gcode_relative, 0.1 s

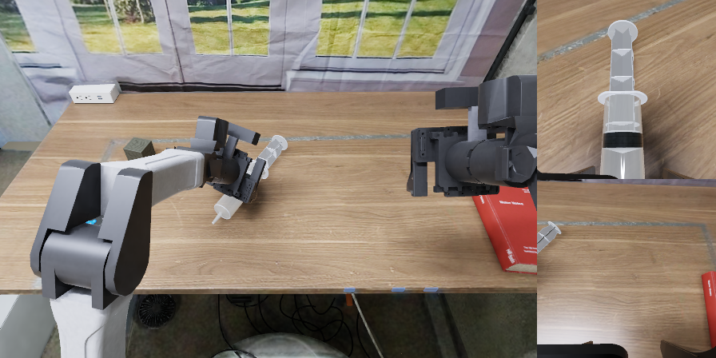R 340 -255 214, 74 -1 -68, -1 -100 1, 73. L 510 84 33, 57 -41 -71, -57 -82 2, 73. Camera -23 35 627, 69 -2 -72, -4 -100 -1

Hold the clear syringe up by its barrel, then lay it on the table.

T2 G91 G1 X1.1 Y-1.0 Z-2.4
